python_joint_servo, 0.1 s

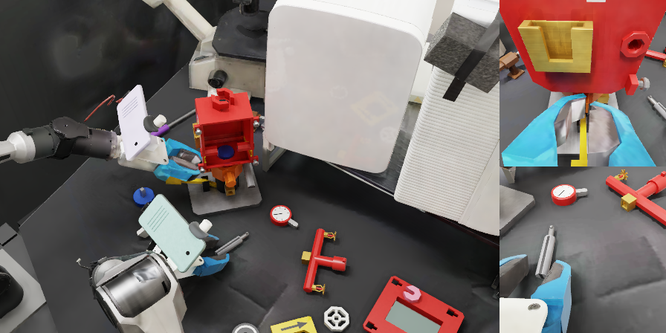R joints 75 106 -45 -71 62 -82, 320 -69 20, 79 -26 -56, -32 -95 0, 33. L joints -7 90 -53 -76 30 -129, 441 63 99, 62 -60 -50, -70 -72 0, 9. Camera -191 -482 1119, 53 34 -78, 54 -84 0
right.servo_j([1.306, 1.856, -0.790, -1.241, 1.079, -1.424])
right.gripper.move(0.033)
left.servo_j([-0.114, 1.569, -0.933, -1.324, 0.524, -2.257])
left.gripper.move(0.009)

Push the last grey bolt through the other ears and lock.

right.servo_j([1.296, 1.864, -0.797, -1.238, 1.062, -1.422])
right.gripper.move(0.034)
left.gripper.move(0.000)
